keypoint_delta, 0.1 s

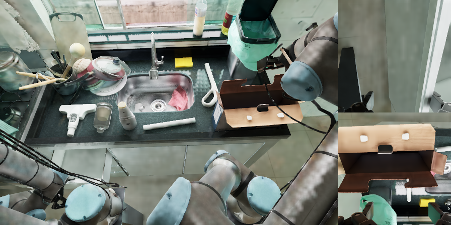R 342 498 480, -2 88 48, -100 -1 -3, 88. L -510 1038 199, 42 83 38, -2 -41 91, 87. Camera 917, -2 85 53, 100 2 0

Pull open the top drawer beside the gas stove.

L501497478499509489499498495
